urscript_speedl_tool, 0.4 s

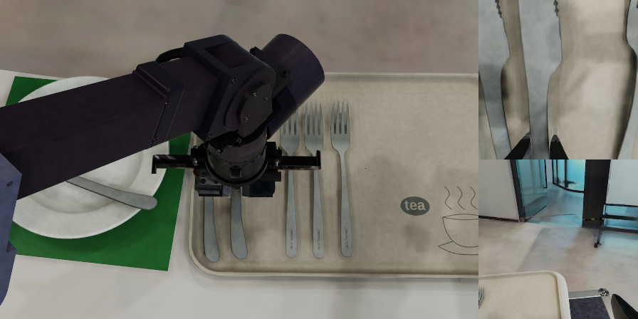R 298 450 171, 10 8 99, 99 4 -10, 88. L -3 649 290, 0 100 9, 100 0 -1, 13. Camera 678, 0 89 45, 100 0 0

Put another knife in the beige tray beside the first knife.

speedl(in_tool([0.000, 0.000, 0.000, 0.00, 0.00, 0.00]), a=5) # right
rq_move(0) # right
speedl(in_tool([-0.001, -0.001, 0.009, 0.00, 0.00, 0.00]), a=5) # left
rq_move(255) # left
